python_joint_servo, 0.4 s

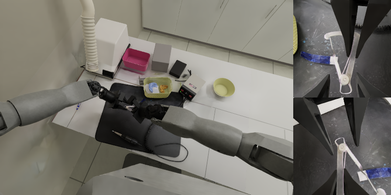R joints -39 -23 91 90 -50 -29 -4, 384 199 99, 16 66 -73, 94 -34 -11, 10. L joints 21 61 -62 -86 21 -14 49, 404 245 99, -4 -76 -65, -100 7 -1, 37. Torso joints -136. Base. Head 14 66. Camera 145 72 878, 40 9 -91, 23 -97 1
right.servo_j([-0.677, -0.396, 1.586, 1.572, -0.874, -0.505, -0.074])
right.gripper.move(0.010)
left.servo_j([0.364, 1.064, -1.090, -1.508, 0.364, -0.245, 0.854])
left.gripper.move(0.037)
torso.move(-0.136)
base.move(0.000, 0.000, 0.000)
head.move(0.248, 1.148)

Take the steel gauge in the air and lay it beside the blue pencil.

right.servo_j([-0.677, -0.397, 1.585, 1.573, -0.872, -0.505, -0.080])
right.gripper.move(0.000)
left.servo_j([0.362, 1.064, -1.090, -1.505, 0.372, -0.247, 0.860])
left.gripper.move(0.000)
